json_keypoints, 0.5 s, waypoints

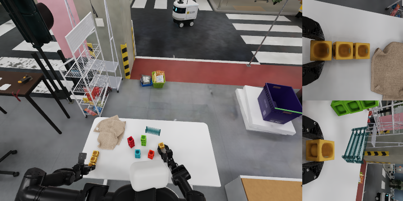R 526 -87 21, 85 36 -38, 39 -92 0, 44. L 299 495 36, 49 0 -87, -1 -100 0, 44. Camera -74 -26 1335, 66 4 -75, 8 -100 1
{"right": {"points": [423.7, -130.1, 66.2, 513.6, -57.4, 21.0, 538.6, -116.1, 21.3]}, "left": {"points": [239.9, 495.7, 140.6, 298.8, 463.4, 36.1, 299.4, 527.6, 36.3]}}

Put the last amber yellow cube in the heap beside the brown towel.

{"right": {"points": [423.8, -130.3, 66.4, 515.0, -60.7, 21.2, 537.3, -113.2, 21.4]}, "left": {"points": [242.0, 496.9, 141.1, 301.8, 461.0, 37.0, 302.5, 532.8, 37.4]}}
